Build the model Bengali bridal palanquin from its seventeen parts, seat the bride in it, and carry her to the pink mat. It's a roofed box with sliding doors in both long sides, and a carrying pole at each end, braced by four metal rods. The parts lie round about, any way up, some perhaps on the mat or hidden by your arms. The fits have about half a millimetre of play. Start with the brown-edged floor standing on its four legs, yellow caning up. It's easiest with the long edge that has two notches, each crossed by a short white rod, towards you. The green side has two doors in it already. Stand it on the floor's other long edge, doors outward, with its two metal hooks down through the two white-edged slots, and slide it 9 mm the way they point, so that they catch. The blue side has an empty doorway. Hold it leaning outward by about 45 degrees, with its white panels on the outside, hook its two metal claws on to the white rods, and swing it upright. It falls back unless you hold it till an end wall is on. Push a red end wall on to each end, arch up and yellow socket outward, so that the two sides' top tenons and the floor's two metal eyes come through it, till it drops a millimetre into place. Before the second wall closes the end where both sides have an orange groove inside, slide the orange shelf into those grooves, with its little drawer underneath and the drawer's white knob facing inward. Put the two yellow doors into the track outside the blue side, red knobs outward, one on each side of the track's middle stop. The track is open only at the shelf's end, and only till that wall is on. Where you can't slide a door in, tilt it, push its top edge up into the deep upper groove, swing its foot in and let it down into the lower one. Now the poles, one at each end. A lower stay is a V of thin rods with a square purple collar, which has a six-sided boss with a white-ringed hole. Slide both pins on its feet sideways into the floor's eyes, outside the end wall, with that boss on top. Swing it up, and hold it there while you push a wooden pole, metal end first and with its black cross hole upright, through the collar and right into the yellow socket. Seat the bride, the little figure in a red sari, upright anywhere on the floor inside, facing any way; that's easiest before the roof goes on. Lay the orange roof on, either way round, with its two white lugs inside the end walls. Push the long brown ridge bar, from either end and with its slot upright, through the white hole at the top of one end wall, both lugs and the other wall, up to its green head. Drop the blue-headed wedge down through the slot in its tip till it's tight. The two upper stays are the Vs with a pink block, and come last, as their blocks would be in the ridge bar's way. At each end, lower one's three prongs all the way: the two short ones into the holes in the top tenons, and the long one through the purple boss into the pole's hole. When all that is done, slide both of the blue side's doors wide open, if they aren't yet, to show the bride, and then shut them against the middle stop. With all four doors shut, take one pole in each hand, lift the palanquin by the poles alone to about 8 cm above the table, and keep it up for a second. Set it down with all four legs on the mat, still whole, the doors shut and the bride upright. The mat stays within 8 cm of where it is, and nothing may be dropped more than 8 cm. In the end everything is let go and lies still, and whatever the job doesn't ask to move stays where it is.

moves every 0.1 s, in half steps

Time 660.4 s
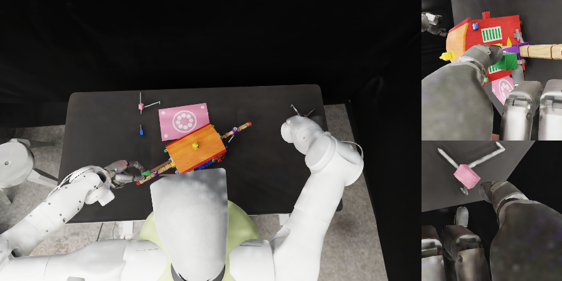C571 R608785377498585553402489515027e584682301 L443769310580559486462567564021e372692233

L506500503
L506500503
L508500503
L508500503
L506500501
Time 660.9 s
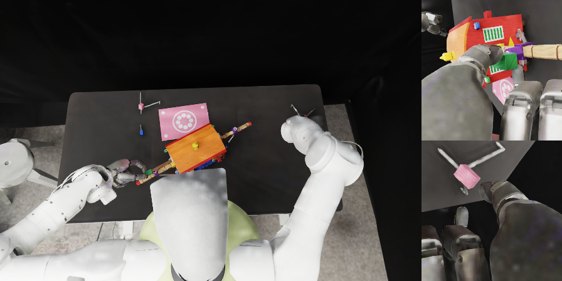C571 R608785377498585553402489515027e584682301 L445769310580559486462567564021e372693234

L506498501
L506498503
L508500503
L508500503
L508500503
